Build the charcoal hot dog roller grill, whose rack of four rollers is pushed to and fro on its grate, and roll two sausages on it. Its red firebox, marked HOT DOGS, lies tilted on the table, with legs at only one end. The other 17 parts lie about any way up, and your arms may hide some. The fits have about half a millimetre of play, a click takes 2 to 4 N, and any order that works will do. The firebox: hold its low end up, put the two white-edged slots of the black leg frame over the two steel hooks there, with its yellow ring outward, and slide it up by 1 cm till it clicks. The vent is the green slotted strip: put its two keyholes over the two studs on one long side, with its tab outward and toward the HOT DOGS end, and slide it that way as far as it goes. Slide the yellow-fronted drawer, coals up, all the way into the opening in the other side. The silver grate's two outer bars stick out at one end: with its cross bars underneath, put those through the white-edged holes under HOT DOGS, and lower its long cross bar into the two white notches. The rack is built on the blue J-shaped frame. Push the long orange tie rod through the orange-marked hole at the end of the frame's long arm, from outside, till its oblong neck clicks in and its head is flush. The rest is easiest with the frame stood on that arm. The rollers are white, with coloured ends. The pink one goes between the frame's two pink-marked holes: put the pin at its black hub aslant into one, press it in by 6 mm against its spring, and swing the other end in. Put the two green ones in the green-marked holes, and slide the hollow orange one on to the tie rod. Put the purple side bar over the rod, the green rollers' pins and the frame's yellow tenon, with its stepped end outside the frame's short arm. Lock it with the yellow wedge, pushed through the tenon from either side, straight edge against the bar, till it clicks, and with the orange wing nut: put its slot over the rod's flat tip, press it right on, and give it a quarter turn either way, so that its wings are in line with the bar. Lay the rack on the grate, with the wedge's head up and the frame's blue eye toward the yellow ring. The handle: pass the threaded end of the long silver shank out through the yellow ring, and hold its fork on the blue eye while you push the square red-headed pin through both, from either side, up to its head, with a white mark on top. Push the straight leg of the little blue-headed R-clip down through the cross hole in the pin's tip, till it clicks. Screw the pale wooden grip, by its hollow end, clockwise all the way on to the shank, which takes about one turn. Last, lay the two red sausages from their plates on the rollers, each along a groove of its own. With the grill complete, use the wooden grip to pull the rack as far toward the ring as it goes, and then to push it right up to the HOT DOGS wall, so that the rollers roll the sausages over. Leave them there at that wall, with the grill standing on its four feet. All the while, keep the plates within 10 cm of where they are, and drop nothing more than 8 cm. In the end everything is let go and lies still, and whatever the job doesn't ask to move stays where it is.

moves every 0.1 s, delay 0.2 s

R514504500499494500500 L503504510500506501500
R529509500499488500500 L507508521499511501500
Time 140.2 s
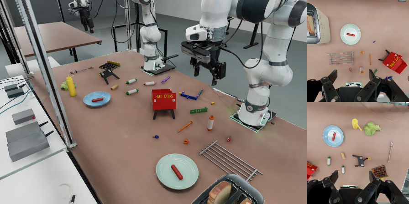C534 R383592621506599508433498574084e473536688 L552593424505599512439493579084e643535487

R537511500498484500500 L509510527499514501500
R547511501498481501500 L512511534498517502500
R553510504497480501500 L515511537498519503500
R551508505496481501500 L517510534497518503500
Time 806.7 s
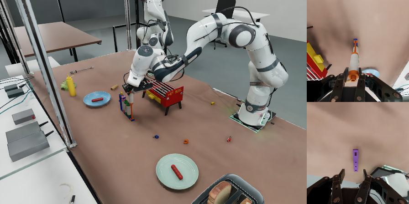C534 R522677633524587544412500547052e498533688 L466653504472587540416498445028e599560493

L498519499501500500490
L497521499
L495523499
L495525499501501499490
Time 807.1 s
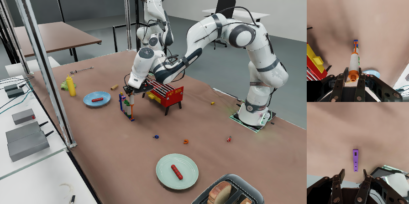C534 R522677633524587544412500547052e498533688 L467655503471587540416498445028e599560492

L495527499
L494528499
L494528499
L493528500501500498490
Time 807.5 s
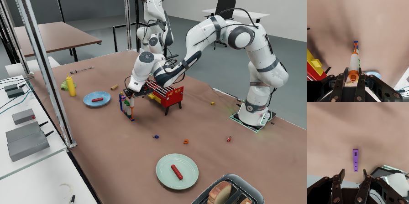C534 R522677633524587544412500547052e498533688 L467660503471587541416498446028e597562492

L493527500
L492526499
L491525499
L490525499
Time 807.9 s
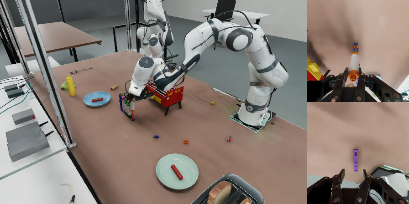C534 R522677633524587544412500547052e498533688 L467666503472587541416499446028e596564491

L490525499502501499490
L490519499
L489518499
L488516499
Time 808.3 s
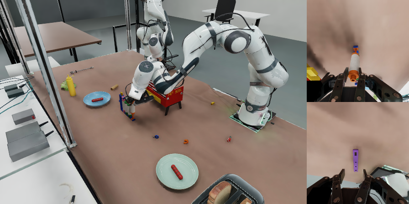C534 R522677633524587544412500547052e498533688 L468671503473587542416500446028e594566491

L488513499
L489513499
L489513499
L489513499
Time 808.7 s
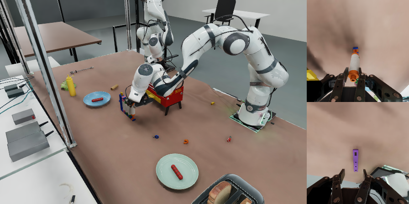C534 R522677633524587544412500547052e498533688 L468674503474587543416501446028e593568490

L489514499
L489514499
L489513499
L489512499
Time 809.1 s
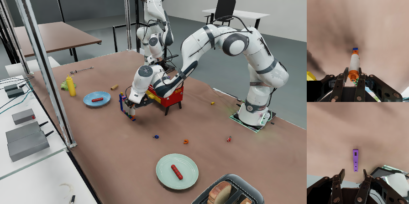C534 R522677633524587544412500547052e498533688 L468676503474587543416501446028e592569490

L489511499
L488509499
L488508499
L488507499
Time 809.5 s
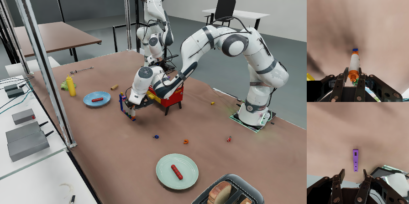C534 R522677633524587544412500547052e498533688 L468678503474587543416501446028e592569490

L489506499
L489506499
L489505499
L489503499
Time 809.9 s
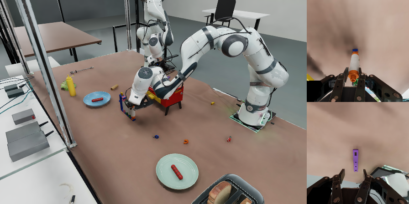C534 R522677633524587544412500547052e498533688 L468679503474587543416502446028e591570490

L490501499
L490500500
L490500500
L490500500
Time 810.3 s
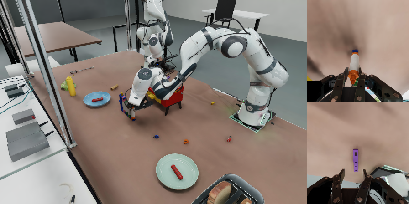C534 R522677633524587544412500547052e498533688 L467680503474587543416502446028e591571490

L490500500
L490500500
L490500500
L492500500
L494501500
L497501501
hold
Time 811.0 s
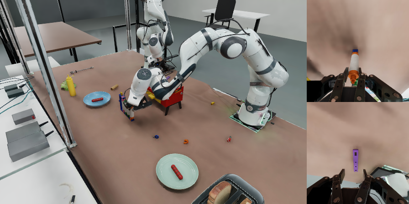C534 R522677633524587544412500547052e498533688 L465679502473586543416501446028e590572490

hold
hold
hold
hold
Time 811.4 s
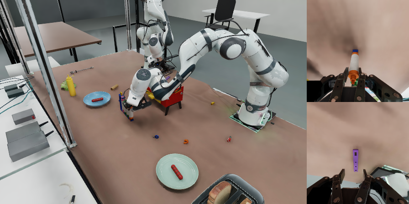C534 R522677633524587544412500547052e498533688 L465680502473586543416501446028e590573490

hold
hold
hold
hold
L501500500499500500515
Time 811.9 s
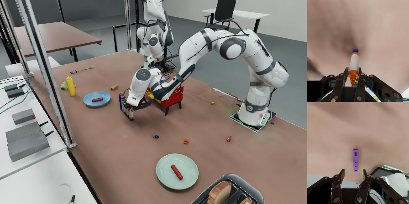C534 R522677633524587544412500547052e498533688 L465680503474586543416501446028e590573490

L501500500499500500515
L501500500499500500515
L501500499499500500507
L501501498
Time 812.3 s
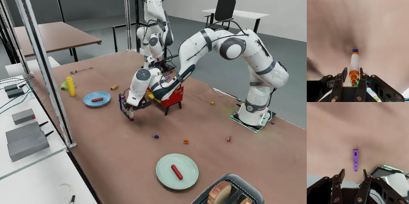C534 R522677633524587544412500547052e498533688 L465679503474586544416501446039e590573490

L502501498
L502501498
L502501498
L502501498
L502501498
L502501498
L502501498
L502501498
L502501498
L502501498
L501501499
L501500499
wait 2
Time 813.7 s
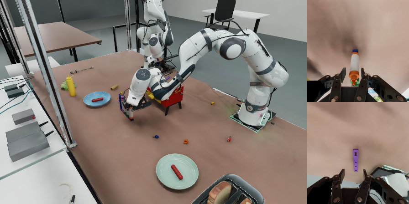C534 R522677633524587544412500547052e498533688 L465680502474586543416501446043e590572490

R502503502 L504490495
R504506503 L507480490
R505510505 L511469486
R507513505 L515462484500502500500
R507514506 L520457484499506500500
R507515505 L523456484497510501500
R506515504 L525456484495516503509
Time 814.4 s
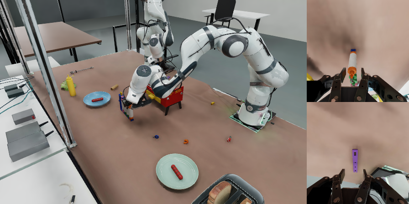C534 R522679635523587544412500547052e499533688 L465673498472587542416499447043e592569489

R506515503 L526456485493521505509
R507512501 L527456485492524505508
R507510500 L528456485491525505500
R508508499 L523468490494518504500
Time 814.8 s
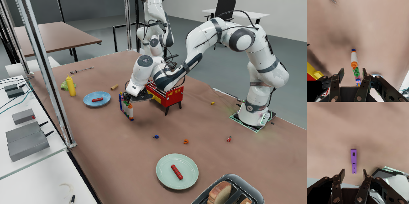C534 R522681636522588543412499547052e499533688 L469660493475588540409492460052e597562488

R508507498 L524469489494518504500
R508507498 L526470488494519504500
R508507498 L523476490495516502500
R508507498 L525471487494517502500
